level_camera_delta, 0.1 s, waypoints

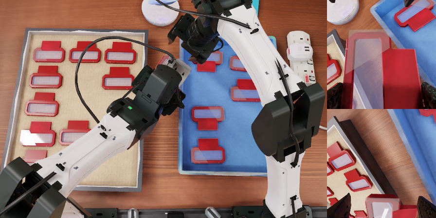R 39 724 388, -37 92 9, 78 36 -52, 63. L -9 754 312, 18 71 68, 78 31 -54, 71. Camera 888, -1 95 30, 100 1 0

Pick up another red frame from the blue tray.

R508507501504501518501 L501497501487520487484
